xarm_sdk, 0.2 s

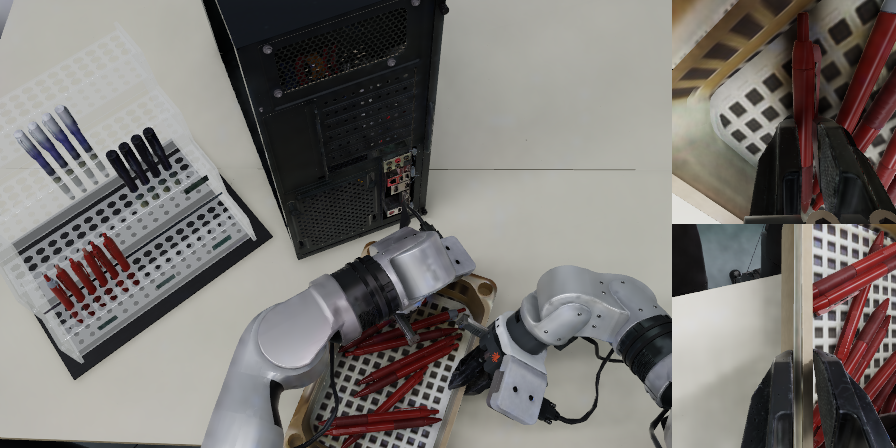R 213 -77 74, -33 56 -76, 29 83 48, 9. L 305 -2 59, 3 3 -100, -84 -54 -4, 9. Camera 20 3 868, 45 8 -89, 5 -100 -7
right.set_servo_cartesian([212.5, -77.0, 74.5, 147.9, -25.8, 175.8])
right.set_gripper_position(90)
left.set_servo_cartesian([304.9, -1.5, 58.8, -177.6, 0.5, -57.2])
left.set_gripper_position(90)

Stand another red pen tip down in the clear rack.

right.set_servo_cartesian([212.6, -77.0, 74.4, 148.0, -25.8, 175.8])
right.set_gripper_position(0)
left.set_servo_cartesian([304.7, -1.5, 58.5, -177.6, 0.4, -57.3])
left.set_gripper_position(0)
